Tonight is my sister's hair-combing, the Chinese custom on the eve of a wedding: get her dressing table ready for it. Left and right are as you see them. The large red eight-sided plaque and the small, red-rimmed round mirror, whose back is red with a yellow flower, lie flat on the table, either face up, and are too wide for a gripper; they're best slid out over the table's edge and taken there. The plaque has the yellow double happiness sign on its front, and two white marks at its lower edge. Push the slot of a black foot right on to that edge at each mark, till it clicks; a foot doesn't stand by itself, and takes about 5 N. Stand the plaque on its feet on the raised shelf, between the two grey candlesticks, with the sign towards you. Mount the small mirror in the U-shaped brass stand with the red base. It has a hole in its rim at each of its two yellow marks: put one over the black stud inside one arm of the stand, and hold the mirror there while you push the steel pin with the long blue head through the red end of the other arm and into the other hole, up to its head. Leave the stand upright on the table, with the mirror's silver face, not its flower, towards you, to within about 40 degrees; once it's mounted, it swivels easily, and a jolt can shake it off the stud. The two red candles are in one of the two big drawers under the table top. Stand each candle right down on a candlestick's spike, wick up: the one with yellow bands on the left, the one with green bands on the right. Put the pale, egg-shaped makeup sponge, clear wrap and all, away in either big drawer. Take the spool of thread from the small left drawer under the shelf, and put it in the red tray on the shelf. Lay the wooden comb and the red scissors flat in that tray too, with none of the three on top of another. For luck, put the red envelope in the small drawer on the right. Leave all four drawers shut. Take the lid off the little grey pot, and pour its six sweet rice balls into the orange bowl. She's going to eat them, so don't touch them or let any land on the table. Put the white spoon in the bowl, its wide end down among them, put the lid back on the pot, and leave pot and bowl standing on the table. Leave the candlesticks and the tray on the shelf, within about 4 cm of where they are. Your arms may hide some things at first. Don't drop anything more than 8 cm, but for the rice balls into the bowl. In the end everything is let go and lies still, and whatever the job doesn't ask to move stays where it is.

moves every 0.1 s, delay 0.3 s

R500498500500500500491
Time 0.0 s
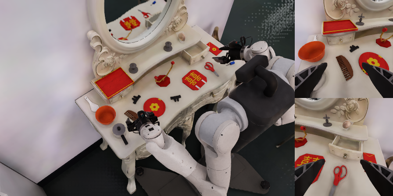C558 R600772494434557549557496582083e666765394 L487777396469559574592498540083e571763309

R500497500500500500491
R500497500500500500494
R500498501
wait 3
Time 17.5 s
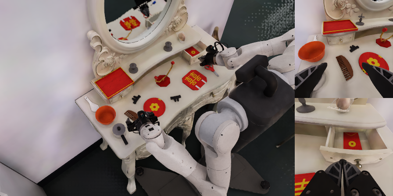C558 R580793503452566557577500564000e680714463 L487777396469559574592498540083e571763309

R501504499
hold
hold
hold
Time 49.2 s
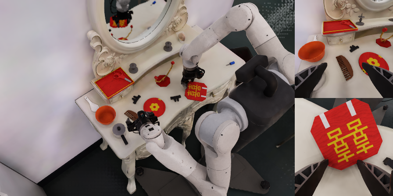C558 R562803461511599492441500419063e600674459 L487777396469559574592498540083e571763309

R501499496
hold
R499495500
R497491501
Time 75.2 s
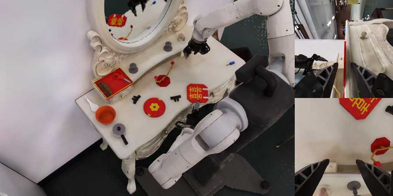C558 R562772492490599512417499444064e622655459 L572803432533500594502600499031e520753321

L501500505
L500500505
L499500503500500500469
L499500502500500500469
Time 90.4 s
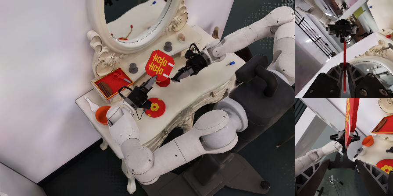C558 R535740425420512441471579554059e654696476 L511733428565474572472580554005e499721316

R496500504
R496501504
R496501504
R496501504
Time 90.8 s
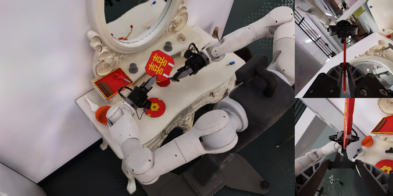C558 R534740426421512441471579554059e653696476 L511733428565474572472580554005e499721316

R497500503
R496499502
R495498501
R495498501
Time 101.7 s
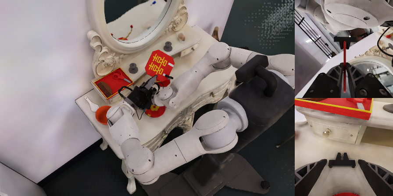C558 R486801435434564539551500586074e587724448 L511734428565474572472580554005e499721316

R499503501500500500460
R500501501500500500460
R500501501500500500460
R500501500500500500460
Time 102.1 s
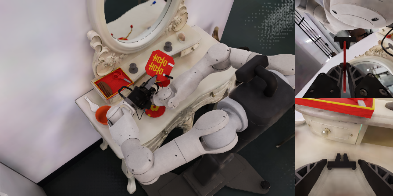C558 R485802436434564539551500586068e587724447 L511734428565474572472580554005e499721316

R500501500500500500460
R500501500500500500460
hold
hold
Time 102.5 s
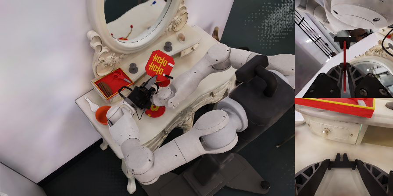C558 R485802436434564539551500586060e587724448 L511734428565474572472580554005e499721316

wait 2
R508486498498499501490
R516471495496498503490
R515473498494498505490
R513486499493497505490
R514494502494497504490
R513493503494497504490
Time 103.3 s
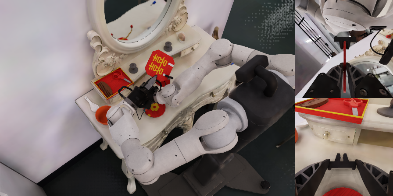C558 R489797435432564535550505587060e591722453 L511734428565474572472580554005e499721316

R511494502494498504490
R511493503494498504490
R512492502494498504490
R513491503495498504490
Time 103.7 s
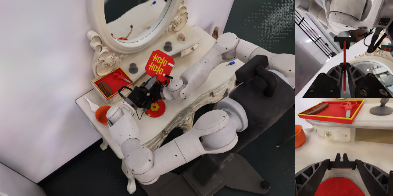C558 R495795436427563527546516588060e599720461 L511734428565474572472580554005e499721316

R512491502495497504490
R512491502494497504490
R509493503496499503490
R516484503493497506490
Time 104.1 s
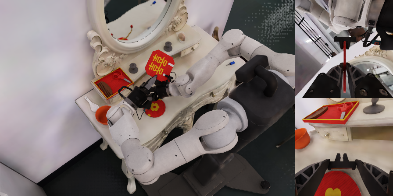C558 R500792437423562519542525587060e607720466 L511734428565474572472580554005e499721316

R526474503488494510490
R532467508487494512490
R530463504488493512490
R529460501488493513490
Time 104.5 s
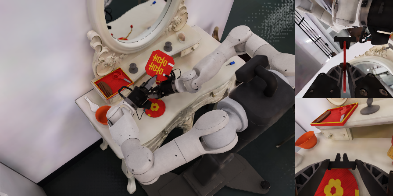C558 R506788437418557509535537586060e618718471 L511734428565474572472580554005e499721316

R530458501489493513490
R530458500489493514490
R529456500489493514490
R529456499489494514490
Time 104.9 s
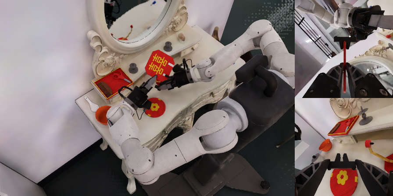C558 R519774438410542490518558580060e641714475 L511734428565474572472580554005e499721316

R528455497490494514490
R526455495490494514490
R523454493489494514490
R522454492489495514490
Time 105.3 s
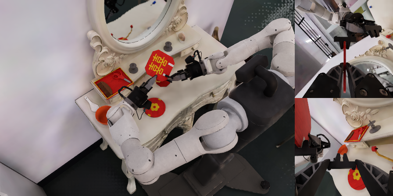C558 R529758438405523477500570571060e659711474 L511734428565474572472580554005e499721316

R521454491489495514490
R512473495494497508490
R504492499
hold
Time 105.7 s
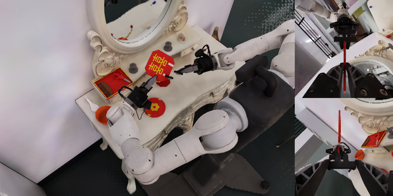C558 R539740435406499467479579558059e671708469 L511734428565474572472580554005e499721316

R500498499
R500498499
R500498499
R500498499
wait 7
R499501501
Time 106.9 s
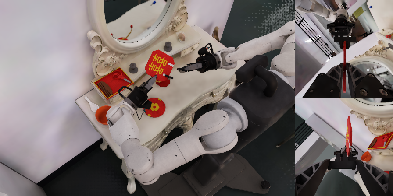C558 R542733434407491465472580553059e674708468 L511734428565474572472580554005e499721316

R497502503
R496502504
R497502504
R497502504
R497502504
R496502504
R496503504
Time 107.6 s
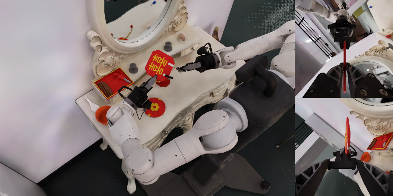C558 R541734435407491465472580553059e673708469 L511734428565474572472580554005e499721316

R498502502
R498502502
R497502503
R496502504
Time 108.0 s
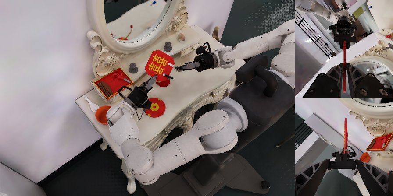C558 R540734436407491465472580553059e671708469 L511734428565474572472580554005e499721316

R496502504
R496502503
R496502503
R497502503
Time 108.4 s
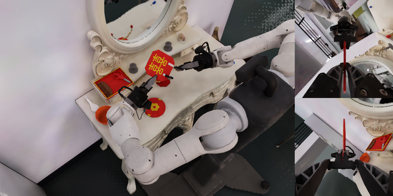C558 R539735438407491465472580553059e670709470 L511734428565474572472580554005e499721316

R497501503
R496500502
R495498501
R495498502
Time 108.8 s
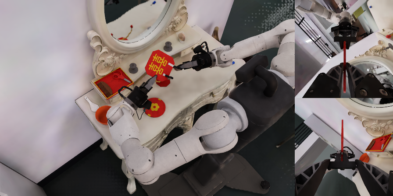C558 R537735439407491465472580553059e669709470 L511734428565474572472580554005e499721316

R496498502
R496499502
R495498502
R495498502
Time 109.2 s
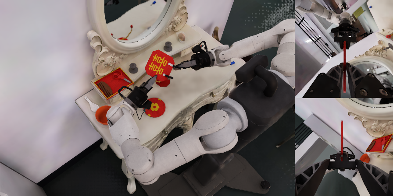C558 R536734439407491465472580553059e668709471 L511734428565474572472580554005e499721316

R496498502
R496498502
R496498502
R495498502
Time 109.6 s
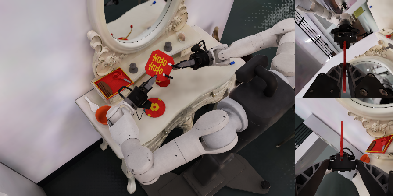C558 R534734439407491464472580553060e666709471 L511733428565474572472580554005e499721316

R495498503
R497498502
R497498502
R495498502
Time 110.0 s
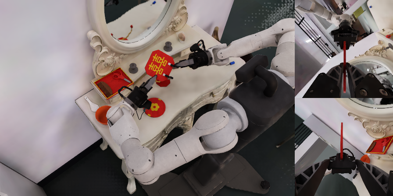C558 R533733440407491464472580553060e665709472 L511734428565474572472580554005e499721316

R494497503
R500500500 L502500499
R500500500 L503500500
L502501500
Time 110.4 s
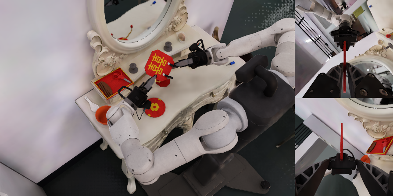C558 R532733440407491464472580553060e665709472 L510733428565474572472580554005e499721316

hold
hold
R499501500499500500516
R499501500500500500516
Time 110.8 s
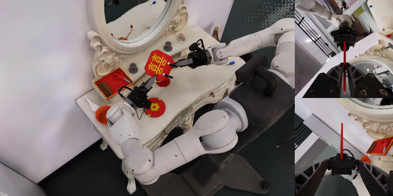C558 R532732440407491464472580553060e664709472 L510733428565474572472580554005e499720316

R500501500500500500514
hold
hold
hold
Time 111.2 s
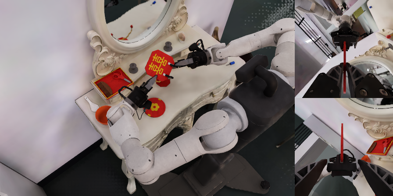C558 R532732440407491464472580553073e664709472 L511734428565475572472580554005e499721317

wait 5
R503501501
R506502501
R507502500
R507502498
R506502498
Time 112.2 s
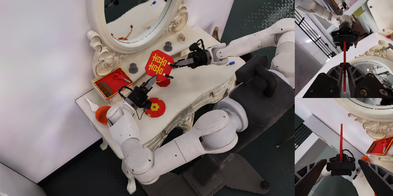C558 R532733440407491465472580553074e665709472 L511734428565474572472580554005e499721317

R506502498
R505501498
R505501498
R505501498
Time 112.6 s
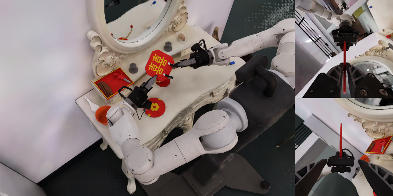C558 R535734441407491465472580553074e667709471 L511734428565474572472580554005e499721317

R505502499
R505502499
R505501499
R505501498
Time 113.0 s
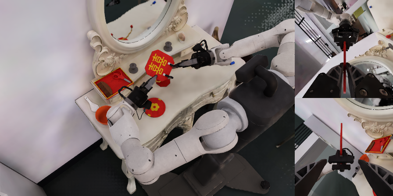C558 R537734441407491465472580553074e669709470 L511734428565474572472580554005e499721316

R505501498
R505501498
R504501498
R502501498
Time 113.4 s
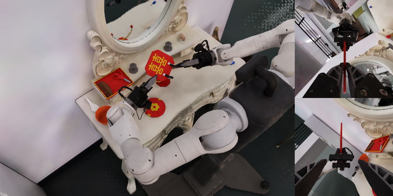C558 R539735441407491465472580553074e670708470 L511734428565474572472580554005e499721316

hold
hold
hold
L491498511501497506496e498500505
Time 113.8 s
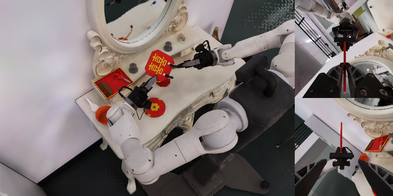C558 R540735441407491465472580553074e671708469 L511734428565474572472580554005e499721317

L473493533502491517496e495500515
L467487539503489519496e494500518
L480488521502493510496e497499509
L495497505500498503496
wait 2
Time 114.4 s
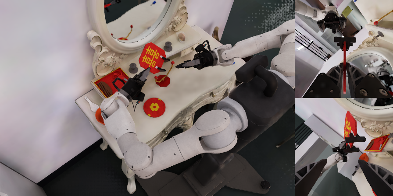C558 R540735441407491465472580553074e671708469 L502731438561485578453572551005e498721321

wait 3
L500506507500499503496e499502505
L501523524499497511496e497504518
L503542546499496521496e494506535
L503551562499495530496e493503550
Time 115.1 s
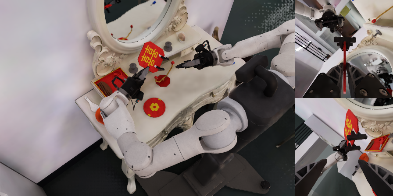C558 R540735441407491465472580553074e671708469 L501731439560486579451571550005e497721323

L501549569501496537496e495497558
L498538568504498540496e497490560
L495523562507499538496e500485555
L494510550507500532496e503483544
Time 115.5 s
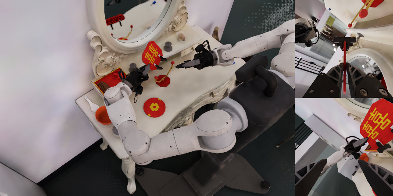C558 R540735441407491465472580553074e671708469 L503749459557508582426550546005e495722337

L495502531505500521496e503488527
L497499512502500509496e501495510
L498501502
hold
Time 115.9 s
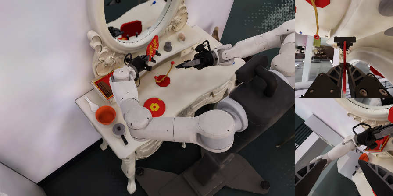C558 R540735441407491465472580553074e671708469 L502757481547527584412505548005e495717356

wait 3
L499502501
L499503501
L499505502
L499505502
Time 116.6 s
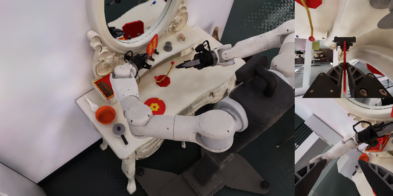C558 R540735441407491465472580553074e671708469 L501758483546529584412500548005e495716359

L499505501
L498505500
L499505500
L500506501
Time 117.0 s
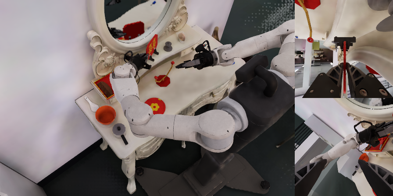C558 R540735441407491465472580553074e671708469 L501759484546529584412500548005e496717360

L500506501
L500506500
L500506499
L501507499
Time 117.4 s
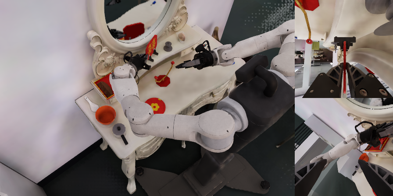C558 R540735441407491465472580553074e671708469 L500760484546529584412500548005e496718361

L500507500
L500506500
L500506499
L501507499
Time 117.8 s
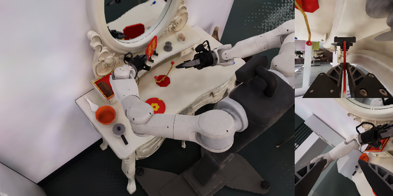C558 R540735441407491465472580553074e671708469 L500762484546529584412500548005e497718361

L501506499
L501506499
L500508499
L500510499
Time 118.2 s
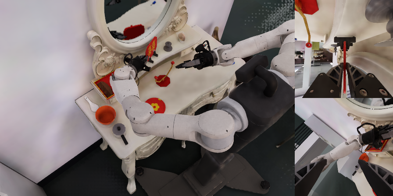C558 R540735441407491465472580553074e671708469 L500764484546528584412500548005e497719362

L500511498
L500500500500500500496
hold
hold
